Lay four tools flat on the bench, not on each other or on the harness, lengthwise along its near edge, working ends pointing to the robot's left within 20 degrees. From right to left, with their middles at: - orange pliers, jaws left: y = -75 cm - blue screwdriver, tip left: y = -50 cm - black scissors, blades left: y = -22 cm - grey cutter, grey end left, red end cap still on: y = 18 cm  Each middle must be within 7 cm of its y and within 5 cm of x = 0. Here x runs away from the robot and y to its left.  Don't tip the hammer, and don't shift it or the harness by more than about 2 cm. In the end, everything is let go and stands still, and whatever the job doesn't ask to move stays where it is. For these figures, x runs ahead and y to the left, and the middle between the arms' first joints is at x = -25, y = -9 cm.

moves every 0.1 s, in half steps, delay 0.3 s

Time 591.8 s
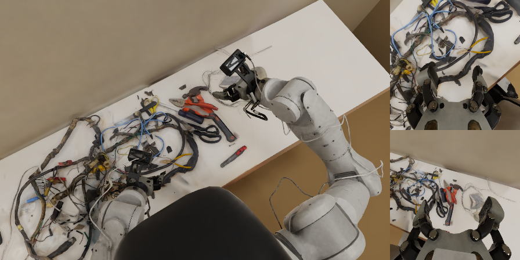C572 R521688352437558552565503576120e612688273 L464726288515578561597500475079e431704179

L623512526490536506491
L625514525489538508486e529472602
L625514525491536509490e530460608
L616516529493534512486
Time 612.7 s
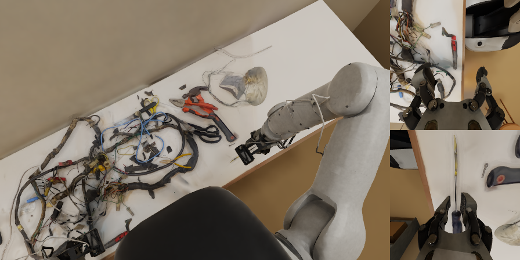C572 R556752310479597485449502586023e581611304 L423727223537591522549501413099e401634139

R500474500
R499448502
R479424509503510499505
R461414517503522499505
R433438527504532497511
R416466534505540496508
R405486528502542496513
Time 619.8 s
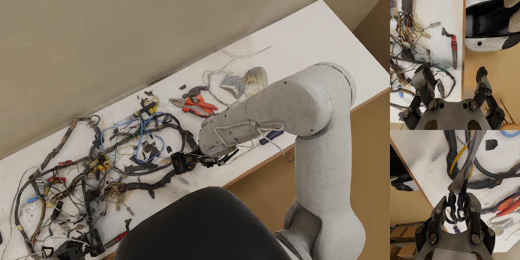C572 R506736296485599493465501594040e547600296 L423727223537591522549501413099e401634139

R503556449497472501490
R504564472498486499490
R502560488
R502546496
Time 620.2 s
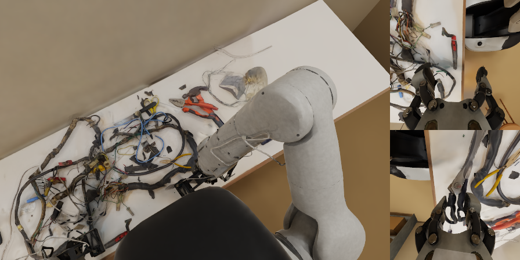C572 R507741282488599488438501579040e540602295 L423727223537591522549501413099e401634139

R502532496
R501516498500500500514
R500506500500498500514
R500502500499498502512
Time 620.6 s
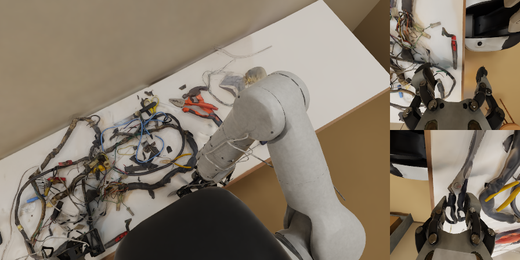C572 R507751279488599488435502576040e534611298 L423727223537591522549501413099e401634139

hold
hold
hold
hold
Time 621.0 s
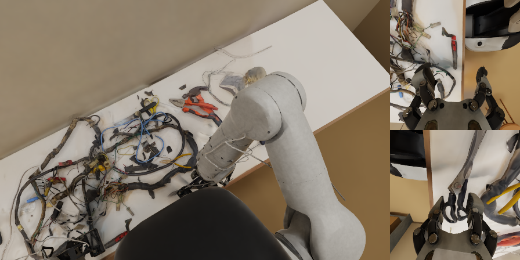C572 R507752279488598487435502576053e533612298 L423727223537591522549501413099e401634139

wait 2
R500474500
R499446502
R493418526504510500500
R487406550506518501500
R476432585512528502506
R472464610515538501506
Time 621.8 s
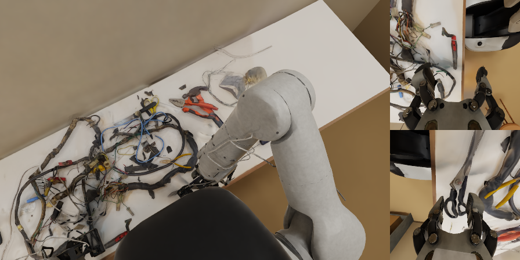C572 R508745280489599487436503577053e536607296 L423727223537591522549501413099e401634139

R475486621514542499508
R476492624514542499505
R477496622513542498507
R478496620514542496505
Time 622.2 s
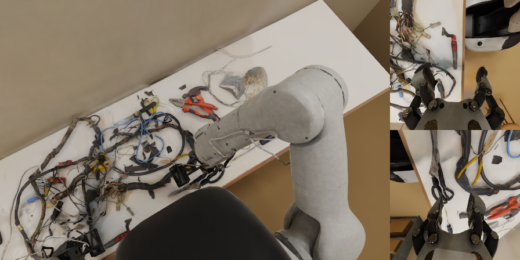C572 R504734297487599497454497589059e543599293 L423727223537591522549501413099e401634139

R478496620514542496507
R476498619513542493505
R476500619511542492506
R475504616511540492500
